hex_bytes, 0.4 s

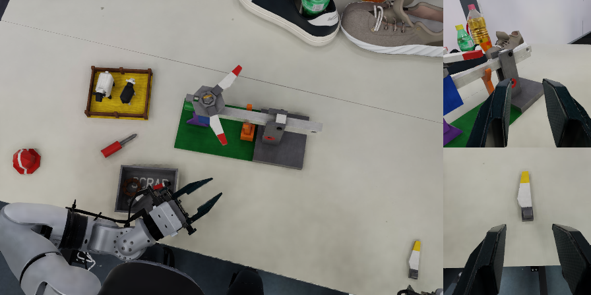R 363 884 -8, 19 68 71, 96 1 -27, 40. L -17 814 171, 84 -10 54, 55 20 -81, 27. Camera 947, 0 96 29, 100 0 0

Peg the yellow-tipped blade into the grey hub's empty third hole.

80080080080080080086885887F7E272986F834AE0
